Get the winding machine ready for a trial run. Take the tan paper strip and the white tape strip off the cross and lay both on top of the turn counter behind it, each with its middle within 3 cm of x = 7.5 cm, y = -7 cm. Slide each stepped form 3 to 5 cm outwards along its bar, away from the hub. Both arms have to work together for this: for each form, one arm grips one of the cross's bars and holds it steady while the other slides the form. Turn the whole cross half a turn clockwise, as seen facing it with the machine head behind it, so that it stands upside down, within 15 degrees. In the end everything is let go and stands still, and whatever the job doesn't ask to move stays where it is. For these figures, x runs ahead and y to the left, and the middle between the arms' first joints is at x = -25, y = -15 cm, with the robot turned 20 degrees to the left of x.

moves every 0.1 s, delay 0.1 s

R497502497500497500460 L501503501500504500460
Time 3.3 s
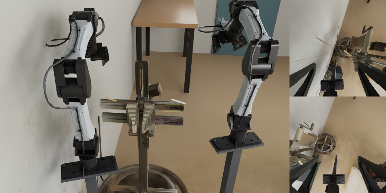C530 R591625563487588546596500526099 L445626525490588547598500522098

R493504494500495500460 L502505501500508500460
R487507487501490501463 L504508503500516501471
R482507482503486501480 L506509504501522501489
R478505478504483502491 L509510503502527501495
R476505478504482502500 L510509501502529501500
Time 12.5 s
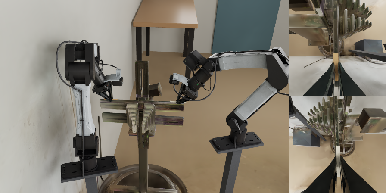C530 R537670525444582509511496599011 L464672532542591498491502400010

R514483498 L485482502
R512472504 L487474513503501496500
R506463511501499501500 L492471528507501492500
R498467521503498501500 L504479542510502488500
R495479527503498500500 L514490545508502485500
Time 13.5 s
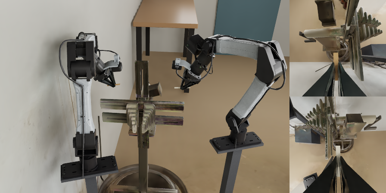C530 R542657536451587506511499599010 L470662551557582504489512401010

R499497512503498499500 L531498523498499491500
R500499506 L536497522498498491500
R500499505 L544498523497499491500
R500499505 L534500517496498492500
R500499505 L534500511495498493500
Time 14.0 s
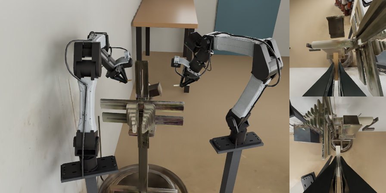C530 R541656538451587506509498600010 L483662557563577502489511401010

R500500505 L537498507495497493500
R500500504 L546497506494498493500
R500500503 L536498504494498494500
R500500503 L535499504493498495500
R500500502 L534500504494497495500
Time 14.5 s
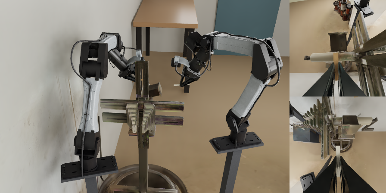C530 R541656539451587506509498600010 L497661557566575498489507401010

R500500502 L535500503494498495500
L533501501494498495500
L523501504495498496500
L518503505496498496500
L517505506497498497500
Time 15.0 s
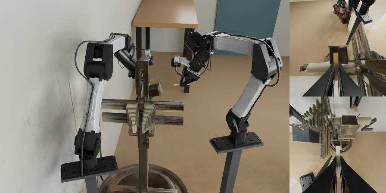C530 R541656539451587507509497600010 L506660556568574495490503401010

L517506505497499497500
L513507503497499497500
L511509504497499497500
L509510504497499498500
L510513501496499498500
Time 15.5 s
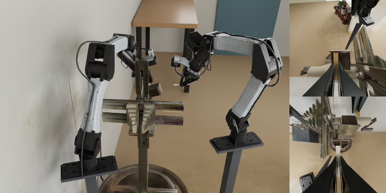C530 R541656539451587507509497600010 L510660557569573497492504400010

L511515500496500498500
L510515499495500499500
L508512500496500499500
L506512501496500499500
L504512502496499499500
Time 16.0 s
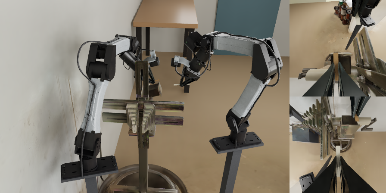C530 R541656539451587507509497600010 L513662557569572497491504400010

L503512502496499499500
L503512501496500499500
L503511501497500499500
L503509501
L502504500
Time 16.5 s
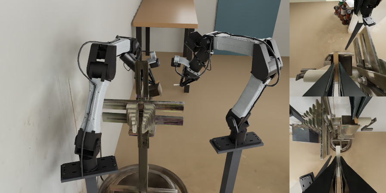C530 R541656539451587507509497600010 L513664557569572496492502400010

L502501499
hold
hold
hold
hold
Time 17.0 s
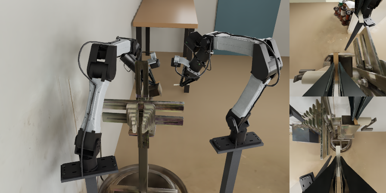C530 R541656539451587507509497600010 L514664557570572495492501400010

hold
L500500500500500500512
L500500500500500500512
L500500500500500500507
hold
hold
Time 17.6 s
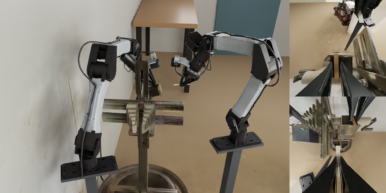C530 R541656539451587507509497600010 L514664557570572495492501400021

hold
L499497501
L498493501
L488487502
L478479504
R495499502499500499500 L467479510505498499500
R491498504499500498500 L456484514508497498500
R487497505499500497500 L451488512508496499500
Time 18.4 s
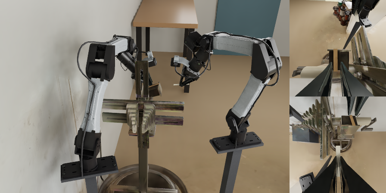C530 R541656540452587507509497600010 L508663557569572494494497400021

R491498502 L466488504507498499500
R487497503499501495500 L467485501508498499500
R482497505499501493500 L463483500510496499500
R476496508499501492500 L457483502511494499500
R485499505499501494500 L465482503510495500500
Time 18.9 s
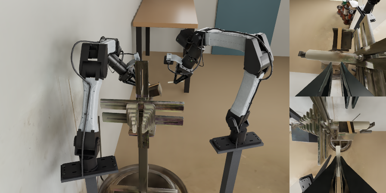C530 R533654544457590506508497600010 L491666559570572501503499400021

R484499506500502494500 L466483497508493500500
R480499506500501493500 L464484491508490501500
R476499507500501492500 L461484488506488501500
R474505508499502490500 L460481482503483502531
R471509509499502490500 L463482476500480503531
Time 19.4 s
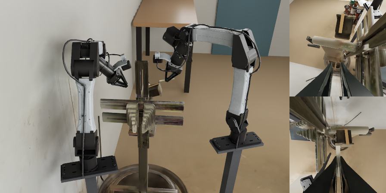C530 R524654547464593505508497600010 L479666557569571512514502401029

R479508506500502492500 L474483480499484503515
R482511504500502493500 L477483478498482503500
R481511504500502493500 L477487473496479504500
R481514503500501494500 L477488466494475504500
R487518500499501495500 L479486466495473505500
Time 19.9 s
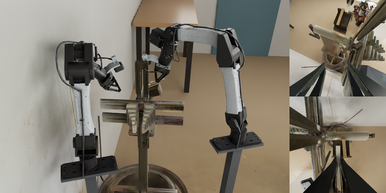C530 R513659551472596505508497600010 L470663544563574523538497408052

R492517499500501497500 L485488466495472505500
R492515499 L487491466494471505500
R495513497 L491493467495470505500
R501514494498500496500 L496494467495470505500
R503513494498500495500 L498495467496470505500
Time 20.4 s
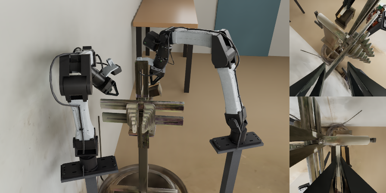C530 R509661552472596506509496600010 L468661531552578536563494423052

R503512494498500496500 L498496468496468505500
R503510494498500496500 L499499470497467505500
R503509494498500496500 L500501472497466505500
R503509495499500497508 L503507476497464505500
R504507496499500497508 L507511479498463505500
